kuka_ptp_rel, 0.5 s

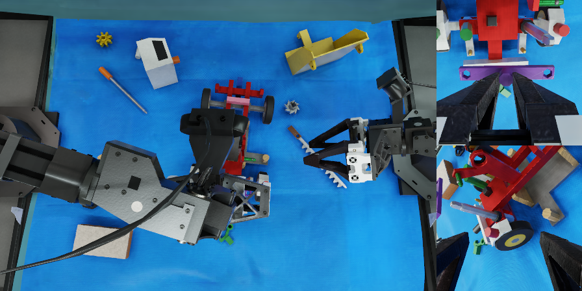R joints 12 -30 68 51 -16 8, -23 -153 143, 3 88 -48, 60 -40 -69, 61. L joints -17 19 -10 15 74 -107, -94 2 151, 20 -20 -96, -9 -98 19, 11. Camera -136 20 657, 23 -1 -97, 1 -100 1

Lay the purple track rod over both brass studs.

R: PTP_REL {A1 0.27, A2 0.06, A3 -0.06, A4 0.82, A5 -0.08, A6 -0.41}
R: GRIP(62.1)
L: PTP_REL {A1 -0.12, A2 4.69, A3 0.13, A4 0.08, A5 -0.19, A6 -0.34}
L: GRIP(0.0)
